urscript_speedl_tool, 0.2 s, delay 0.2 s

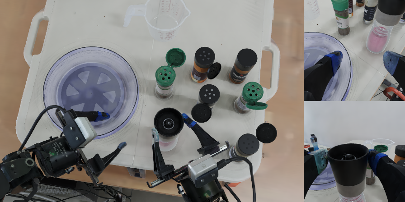R 32 759 191, -44 -20 88, 89 6 46, 54. L -72 813 192, 80 38 47, 51 -1 -86, 60. Camera 911, 0 96 30, 100 0 0

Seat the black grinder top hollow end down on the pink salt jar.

speedl(in_tool([-0.009, 0.004, -0.007, 0.00, 0.00, 0.01]), a=5) # right
rq_move(220) # right
speedl(in_tool([0.000, 0.000, 0.000, 0.00, 0.00, 0.00]), a=5) # left
rq_move(91) # left
